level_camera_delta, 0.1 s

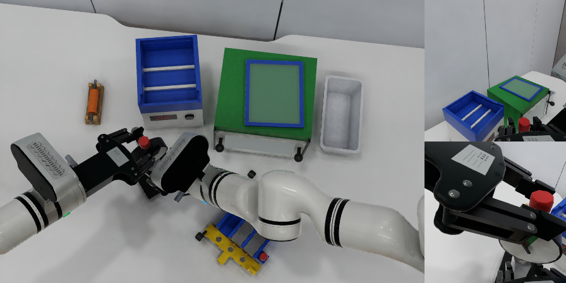R -96 922 262, -58 71 39, 56 0 83, 36. L -110 808 265, 67 41 62, 68 0 -74, 33. Camera 1025, 0 95 32, 100 0 0

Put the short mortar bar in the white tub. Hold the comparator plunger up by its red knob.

R495501500500500500495 L500500500500500500497
